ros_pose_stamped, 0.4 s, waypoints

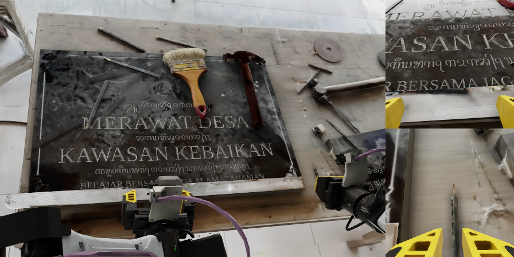R 311 -469 32, 69 9 -72, 11 -99 -2, 17. L 246 -70 36, 89 9 -45, 10 -99 0, 84. Camera 2 7 719, 51 -19 -84, -1 -98 22
right_pose: {position: {x: 0.3110, y: -0.4685, z: 0.0318}, orientation: {x: -0.926, y: -0.047, z: -0.374, w: 0.031}}
right_gripper: {position: 0.0167}
left_pose: {position: {x: 0.2462, y: -0.0695, z: 0.0363}, orientation: {x: -0.850, y: -0.043, z: -0.525, w: 0.027}}
left_gripper: {position: 0.0841}

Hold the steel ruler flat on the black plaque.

right_pose: {position: {x: 0.3138, y: -0.4699, z: 0.0181}, orientation: {x: -0.923, y: -0.058, z: -0.380, w: 0.025}}
right_gripper: {position: 0.0156}
left_pose: {position: {x: 0.2453, y: -0.0669, z: 0.0279}, orientation: {x: -0.851, y: -0.042, z: -0.523, w: 0.028}}
left_gripper: {position: 0.0850}
